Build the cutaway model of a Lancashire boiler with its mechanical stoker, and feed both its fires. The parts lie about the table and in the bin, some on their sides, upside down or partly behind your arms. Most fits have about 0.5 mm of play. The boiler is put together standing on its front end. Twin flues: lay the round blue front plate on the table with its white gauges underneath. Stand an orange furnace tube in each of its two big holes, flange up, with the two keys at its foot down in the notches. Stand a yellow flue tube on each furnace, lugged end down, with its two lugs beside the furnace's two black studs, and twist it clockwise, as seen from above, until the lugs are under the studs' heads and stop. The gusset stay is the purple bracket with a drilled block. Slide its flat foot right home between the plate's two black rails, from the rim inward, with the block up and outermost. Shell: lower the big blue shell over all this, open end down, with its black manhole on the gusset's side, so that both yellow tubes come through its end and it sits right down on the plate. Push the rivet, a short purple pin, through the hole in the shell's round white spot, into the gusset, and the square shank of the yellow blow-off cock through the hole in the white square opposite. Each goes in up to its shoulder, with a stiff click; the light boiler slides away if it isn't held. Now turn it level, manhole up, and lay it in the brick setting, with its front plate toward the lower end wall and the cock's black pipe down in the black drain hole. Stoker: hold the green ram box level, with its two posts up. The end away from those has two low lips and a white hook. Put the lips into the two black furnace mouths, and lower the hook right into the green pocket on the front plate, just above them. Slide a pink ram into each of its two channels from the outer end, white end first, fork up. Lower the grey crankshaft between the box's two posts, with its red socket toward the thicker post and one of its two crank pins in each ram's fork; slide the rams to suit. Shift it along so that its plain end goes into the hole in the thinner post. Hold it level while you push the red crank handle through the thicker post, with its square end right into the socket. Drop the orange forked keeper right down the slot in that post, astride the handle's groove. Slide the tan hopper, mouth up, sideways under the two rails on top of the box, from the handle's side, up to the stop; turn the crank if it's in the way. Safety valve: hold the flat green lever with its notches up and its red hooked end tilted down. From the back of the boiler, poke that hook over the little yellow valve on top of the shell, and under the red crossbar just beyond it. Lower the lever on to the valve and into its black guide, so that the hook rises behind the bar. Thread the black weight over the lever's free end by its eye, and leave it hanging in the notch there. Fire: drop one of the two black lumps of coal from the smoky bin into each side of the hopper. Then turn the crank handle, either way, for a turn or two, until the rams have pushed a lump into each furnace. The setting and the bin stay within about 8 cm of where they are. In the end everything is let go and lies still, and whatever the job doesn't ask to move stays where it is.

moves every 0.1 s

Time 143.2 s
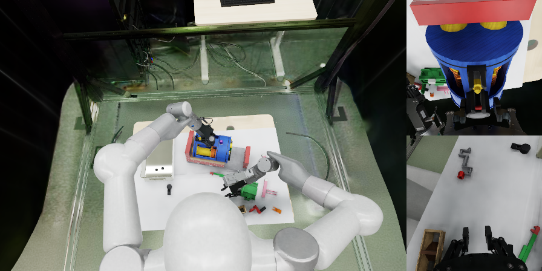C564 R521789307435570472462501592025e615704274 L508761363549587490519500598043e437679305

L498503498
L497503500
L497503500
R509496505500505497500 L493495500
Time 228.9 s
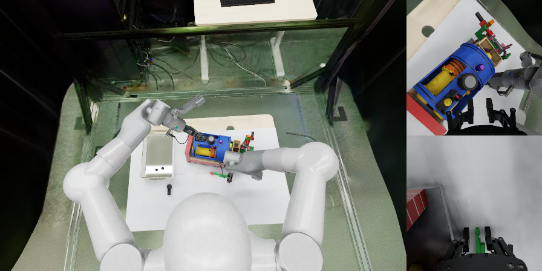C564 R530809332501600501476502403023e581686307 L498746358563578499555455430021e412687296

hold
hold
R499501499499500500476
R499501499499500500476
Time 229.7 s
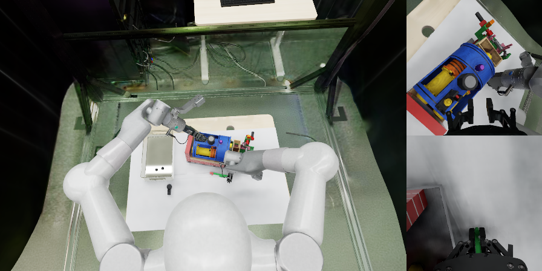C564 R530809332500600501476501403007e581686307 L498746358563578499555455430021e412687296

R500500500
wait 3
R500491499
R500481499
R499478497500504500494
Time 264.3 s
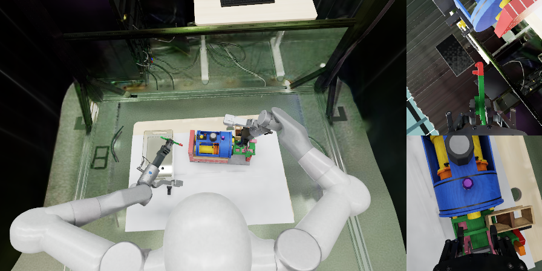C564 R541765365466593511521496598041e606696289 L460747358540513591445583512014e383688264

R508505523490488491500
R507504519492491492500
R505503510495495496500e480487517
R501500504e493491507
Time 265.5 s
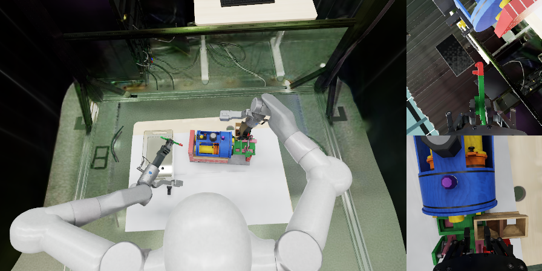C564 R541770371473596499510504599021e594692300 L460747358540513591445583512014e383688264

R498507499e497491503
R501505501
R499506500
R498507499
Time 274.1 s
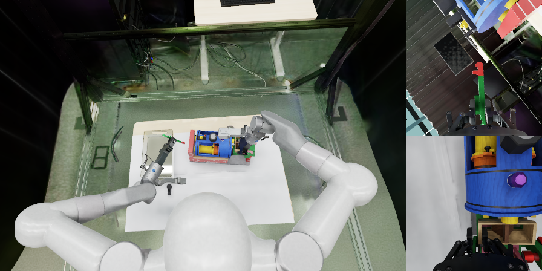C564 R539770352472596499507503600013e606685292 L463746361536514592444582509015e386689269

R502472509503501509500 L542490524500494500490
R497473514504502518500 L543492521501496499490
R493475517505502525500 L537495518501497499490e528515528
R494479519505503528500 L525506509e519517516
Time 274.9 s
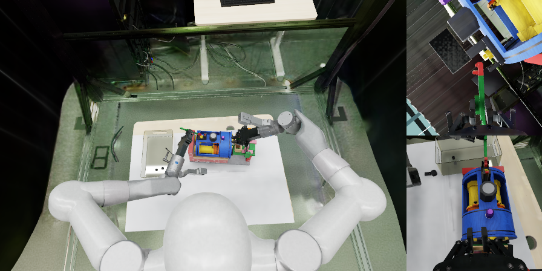C564 R531753359423564504507502600013e613691283 L481747369530514594444583506015e399696284

R504500507 Le499505497
R503499505 Le499505497
R503499505
R504500506
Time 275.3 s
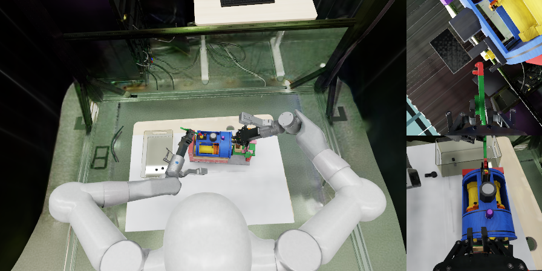C564 R531753359423564504507502600013e613691283 L481747369530513594444583506015e399697284

R504500506
R504500506
R504500506
R504500506
R504500506
R503500506
R503500506
R502499504
R502499504
R502499504
R502499504
R502499504
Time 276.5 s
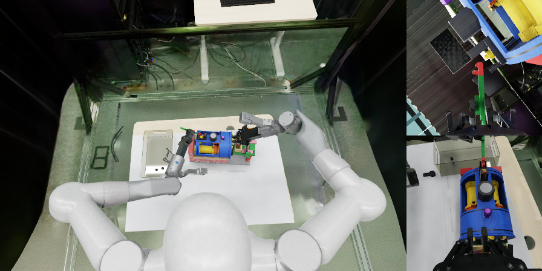C564 R532753359423564505507501600013e613691283 L481747369530513594444583506015e399697284

R502500503
R501500502
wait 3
L502502500
L504504500499500500490
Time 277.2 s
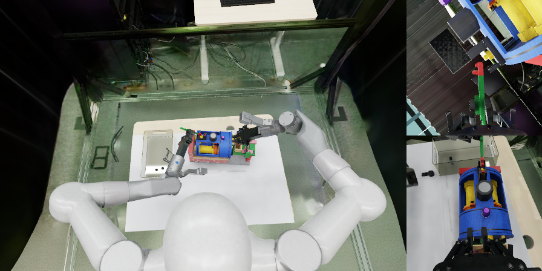C564 R532753360423564505508501600013e613691283 L481748369530514594444583506015e399698284

L506504500
L506503500
L506504499e503511499
L506505499e503513497
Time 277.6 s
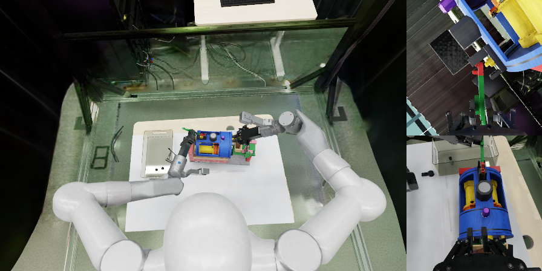C564 R532753360423564506508501600013e613691283 L484749369530514594444583506015e401700284

L506506499
L506504499
L504502499
L502501500
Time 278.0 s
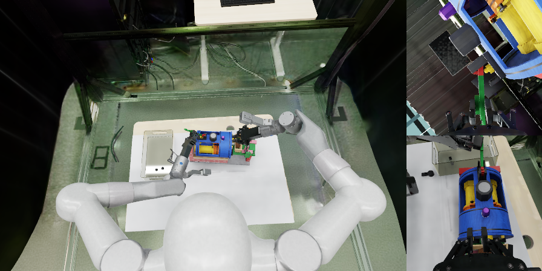C564 R532753360423564506508501600013e613691283 L485750369530514594444583505015e402702284

hold
hold
hold
L500502500500500495490
L499503500499500489490
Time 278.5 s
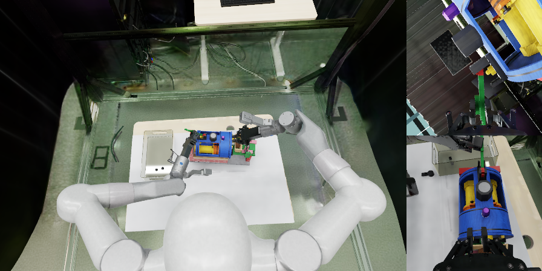C564 R532753360423564506508501600013e613691283 L486751369531513594448585506014e401704283

L496506500498499487490
L497506500498499487490
L497507500498500487490e497524481
L497507500499500486490e498523481
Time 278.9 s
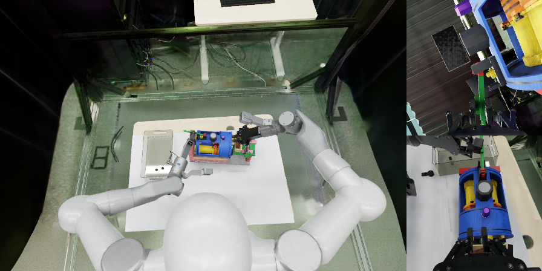C564 R532753360423564506508501600013e613691283 L485753369533508594466594504014e400712277

L497508500499499486490
L497508500498499487490
L498507500498500487490
L499506500499500486490
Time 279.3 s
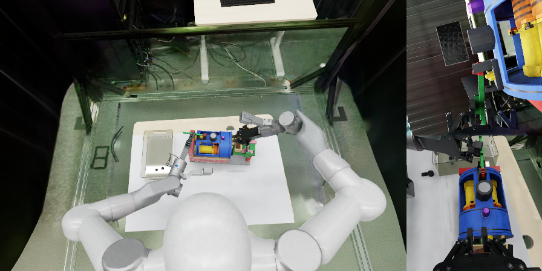C564 R532753360423564506508501600013e613691283 L484755369534503594485599502015e400719271

L499507500499500486490
L500507500498500487490
L499504500499500493490
hold
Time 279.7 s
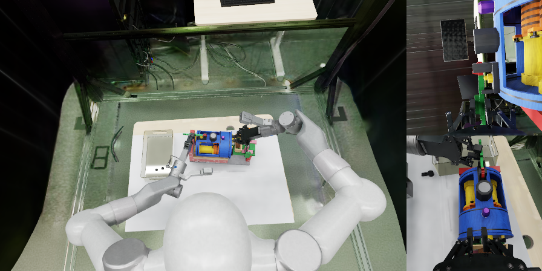C564 R532753360423564506508501600013e613691283 L484757369534500594498600501015e402723268

hold
hold
L500500500500500499514
L500500500500500499513
L500500500500500500511
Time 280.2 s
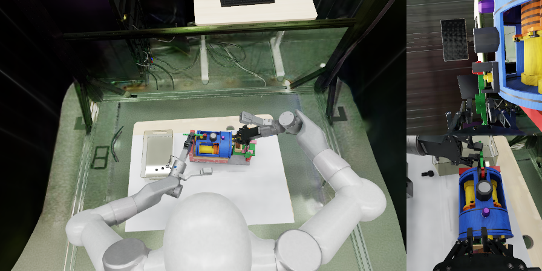C564 R532753360423564506508501600013e613691283 L484758369534500594499600501025e402723268

hold
hold
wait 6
L497500491
L493500481
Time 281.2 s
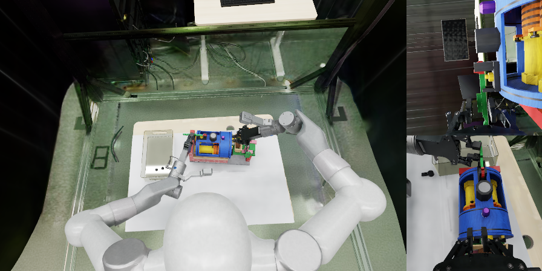C564 R532753360423564506508501600013e613691283 L483757367535499594499600501026e401723267

L489502474498498496500
L488502472496497493500
L486502471493493486500
L483502470490490479500
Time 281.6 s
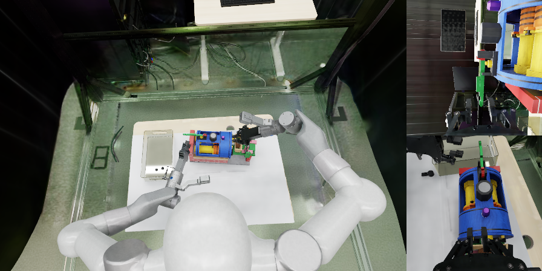C564 R532753360423564506508501600013e613691283 L478757356528501596514599495026e397724258

L482503467488489475500
L480503465487488474500
L481503464487488474500
L481502464487488474500
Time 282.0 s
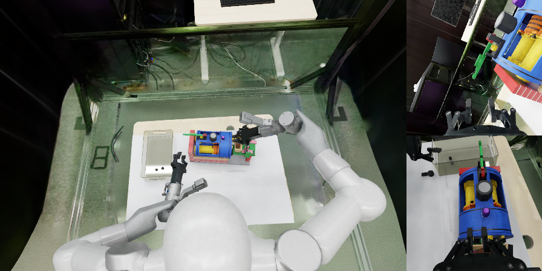C564 R532753360423564506508501600013e613691283 L471758343513511599551585484026e394726245

L480503464487488474500
L480503464487488473500
L480508464487488474500
L480513465488488474500
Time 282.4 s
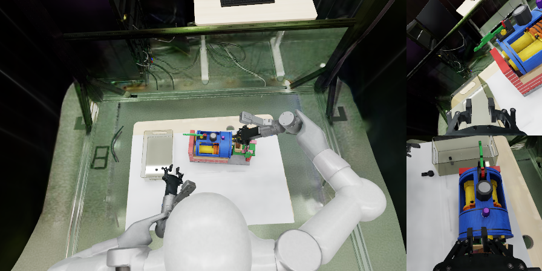C564 R532753360423564506508501600013e613691283 L464760329503525597582555483026e392725232

L481530466488488475500e498494466
L482545467488488477500e500496468
L483560469488490480500
L484565473490491482500
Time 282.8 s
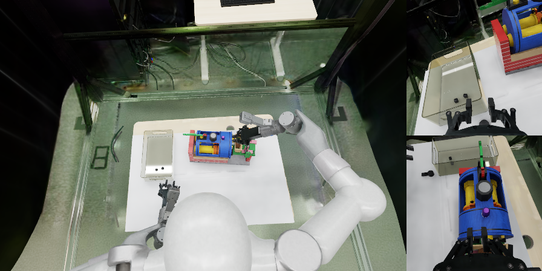C564 R532753360423564506508501600013e613691283 L458778316500539592597523490026e392723222

L485566475490492483500
L487564476491492484500
L488550481493493488500e510507486
L491538485494495491500
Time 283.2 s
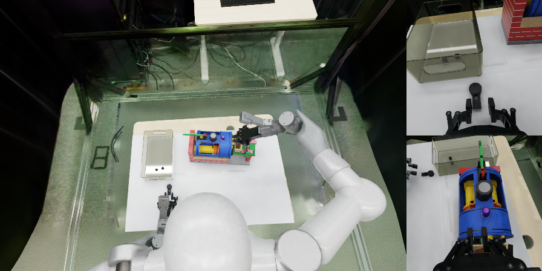C564 R532753360423564506508501600013e613691283 L454800308501548588600501498026e395725217

L494520492497497496500
L497507497
hold
L498501499
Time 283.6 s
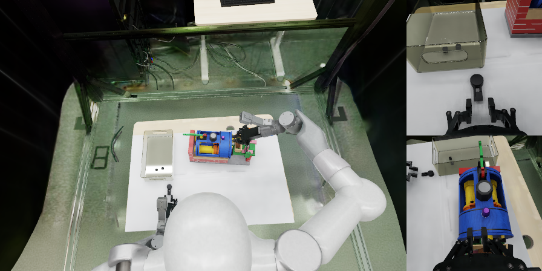C564 R532753360423564506508501600013e613691283 L453803307500550587600499500026e396726216

L498501499
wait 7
L500503506
L501506511
L502506513
L501504511
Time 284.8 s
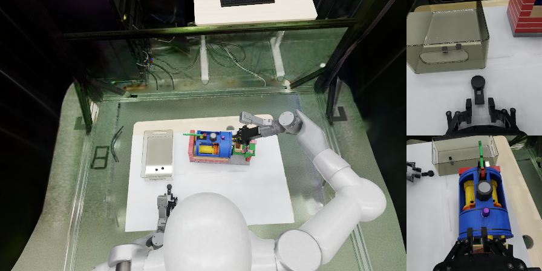C564 R532753360423564506508501600013e613691283 L453806310500550587600500500026e397728217

L501503509
L501503509
L501503509
L501503509
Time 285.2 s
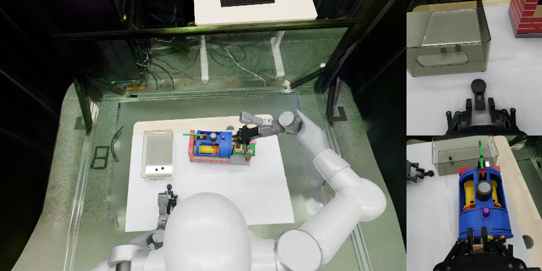C564 R532753360423564506508501600013e613691283 L453807313500550587600500500026e398730218

L501503508
L501501505
L501500502
hold
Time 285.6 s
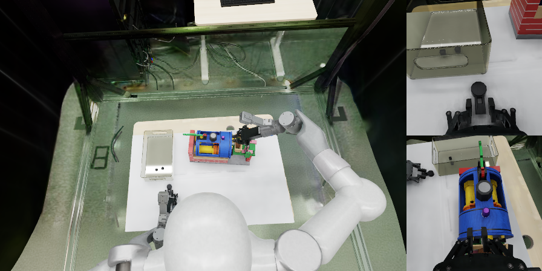C564 R532753360423564506508501600013e613691283 L453808314500550587600500500026e399730219

hold
L501500501500500499474
L501500501500500499474
L500500501500500500485
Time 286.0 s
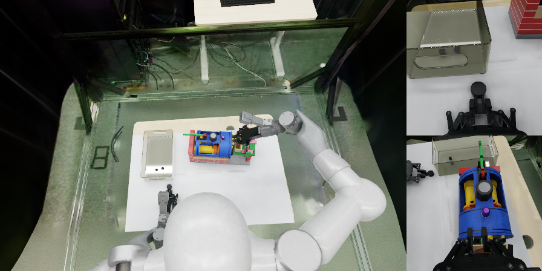C564 R532753360423564506508501600013e613691283 L453808314500550587600499500016e398730219

L500500501500500500485
L500500501500500500485
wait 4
L500489500
L500478500
L500471500
L500472499500501501490
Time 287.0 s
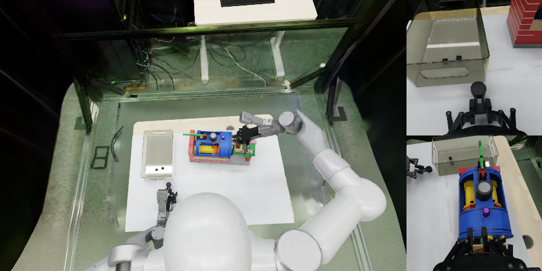C564 R532753360423564506508501600013e613691283 L453800315500550587600499500016e395727219

L503477499499506507490
L505483500498511512490
L508485502497516517490
L509486502497519521490
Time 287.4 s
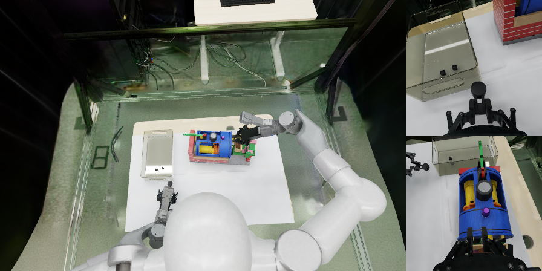C564 R532753360423564506508501600013e613691283 L455794314505555584596519482016e391722222

L511486503497521522490
L511487503496521522490
L510485506497520521490
L511484508498521521490
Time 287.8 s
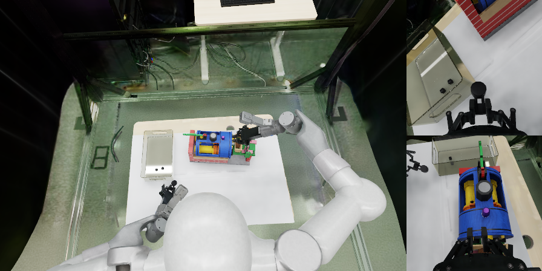C564 R532753360423564506508501600013e613691283 L459789315510563577576545453016e387718229

L511482512498522521490
L511480515498522520490
L511477521499522519490
L511476525500523519490
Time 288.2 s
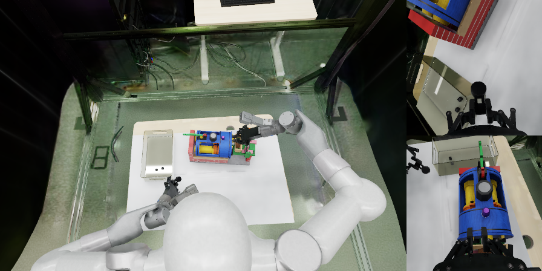C564 R532753360423564506508501600013e613691283 L463783321515570569541560431016e386715241

L510475528502524518490
L509476528502525517490
L505480525503525516490
L503483524505526515490
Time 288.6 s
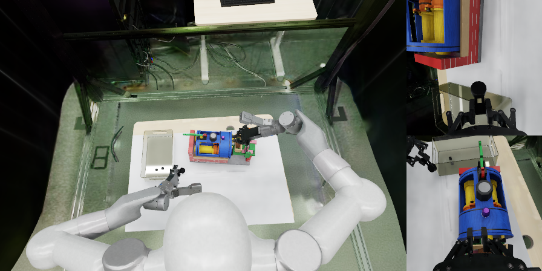C564 R532753360423564506508501600013e613691283 L467775330523574564499566425016e384705255

L501488518506526514490
L500490516506527513490
L499493513506527513490
L498494513506526512490
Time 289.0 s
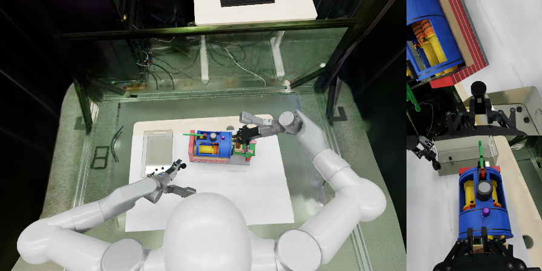C564 R532753360423564506508501600013e613691283 L468772336534574558458567439016e382697259

L498495511506526512490
L498495512506527512490
L498495511506527511490
L498495512506527511490
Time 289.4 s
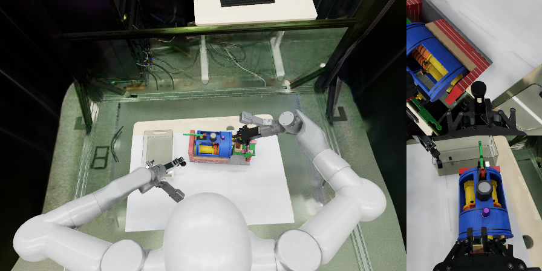C564 R532753360423564506508501600013e613691283 L468770340543576549428562467016e382693261

L499495511506527512490
L500494512507527511490
L501494511506527511490e506499513
L500495511506527511490
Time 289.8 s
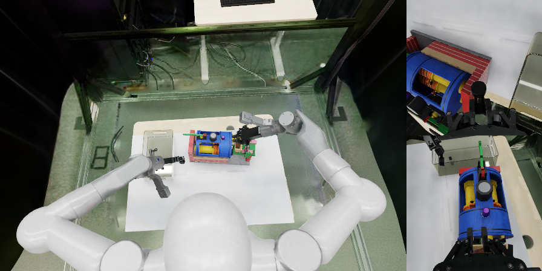C564 R532753360423564506508501600013e613691283 L468768344547580537413549505016e385691266

L501494512506527510490
L500495512506527511490
L500494513507527511490
L500494513507527510490
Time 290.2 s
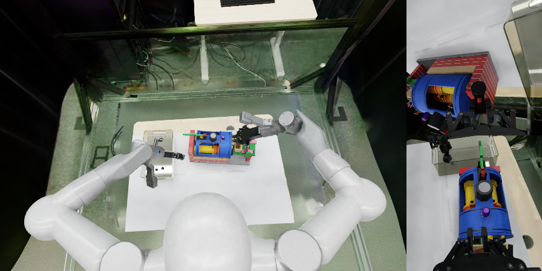C564 R532753360423564506508501600013e613691283 L468766349547585525417533544016e389689274

L499494514507527508490
L499493515507528507490
L498493517507528506490
L497492519507528504490
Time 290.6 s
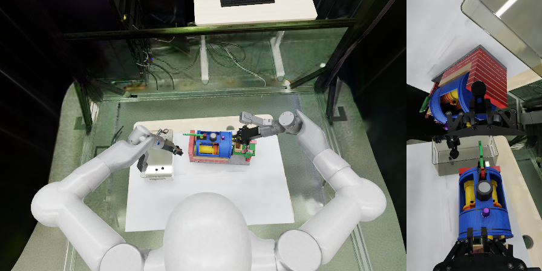C564 R532753360423564506508501600013e613691283 L469763355548586515440520577016e395684282

L496492522508528503490
L495492523509528502490
L495491524508528501490
L494492524508528501490
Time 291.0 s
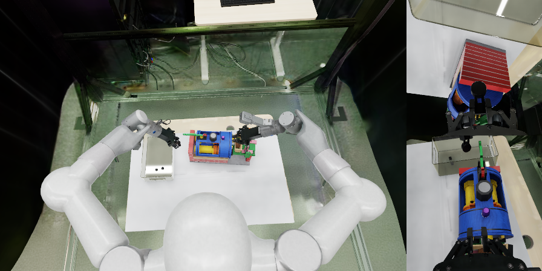C564 R532753360423564506508501600013e613691283 L468759364551586504478509597016e404679291

L495492524508526501490
L495494521507524501490
L503498514504516501490
L510504506502508501490e522496511
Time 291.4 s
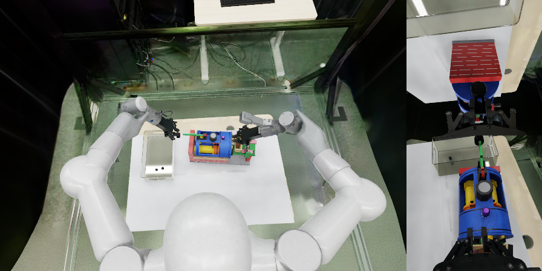C564 R532753360423564506508501600013e613691283 L469756371552586497506500600016e414679298

L508505500500504500490e511494506
L499502500
L498501500
hold
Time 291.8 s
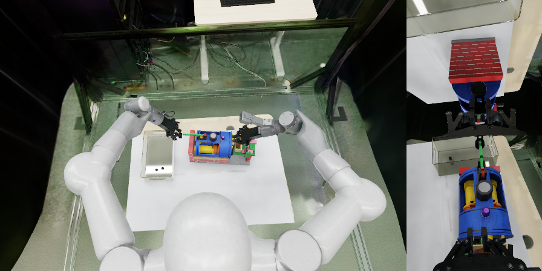C564 R532753360423564506508501600013e613691283 L470757371551586496508499600016e417678299

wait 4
L502500498
L504500498
L506499499
L506499500
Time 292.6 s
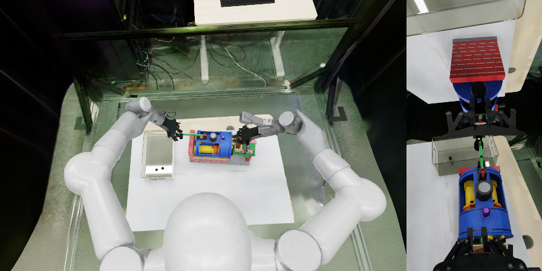C564 R532753360423564506508501600013e613691283 L471757370551586496508500600016e417678299

L505499500
L502499501
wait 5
L501499501
L503499501
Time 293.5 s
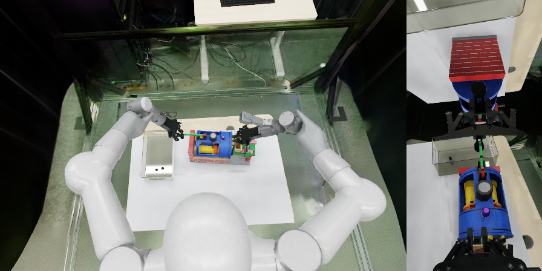C564 R532753360423564506508501600013e613691283 L472757370551586496508500600016e418677300

L504499500
L504499500
L504500499
L503500500
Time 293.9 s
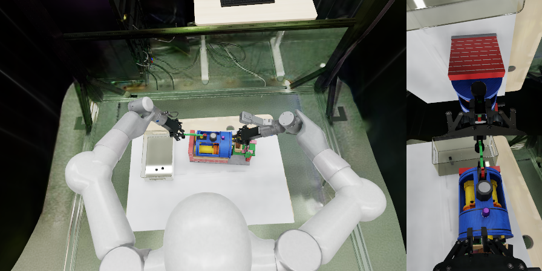C564 R532753360423564506508501600013e613691283 L473757370551586496508500600016e418677300

Le501495500
Le501495500
L498501500
hold
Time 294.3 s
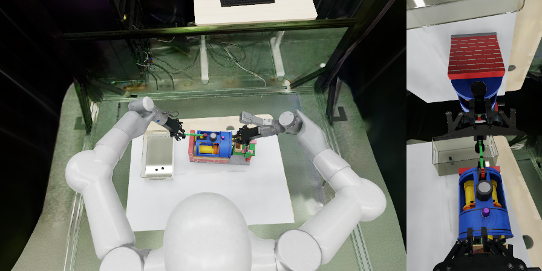C564 R532753360423564506508501600013e613691283 L474757370551586496508500600016e419676300

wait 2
L503500499500500499490
L506500499
L504500499
L505501499
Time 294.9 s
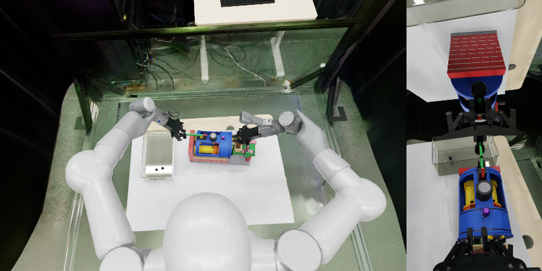C564 R532753360423564506508501600013e613691283 L475757370552585496508500600016e419676300

L507500499
L506500499
L505501499
L504503500
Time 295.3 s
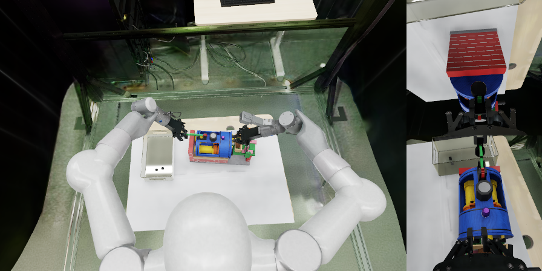C564 R532753360423564506508501600013e613691283 L477757370552585496508499600016e420676300

L503503499
L501502499e502496501
Le502495501
hold
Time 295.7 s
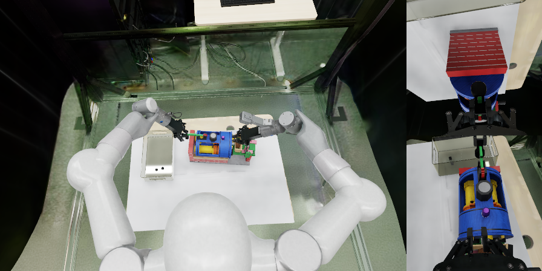C564 R532753360423564506508501600013e613691283 L477758370552585496508500600016e420675301

hold
hold
hold
L501500500500500500514
L501500500500500500512
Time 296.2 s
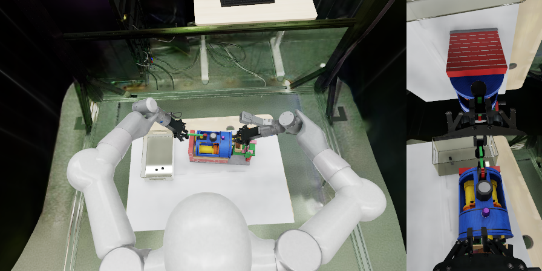C564 R532753360423564506508501600013e613691283 L478758370552585496508500600021e421675301

L500500500500500500510
hold
hold
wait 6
L495491500
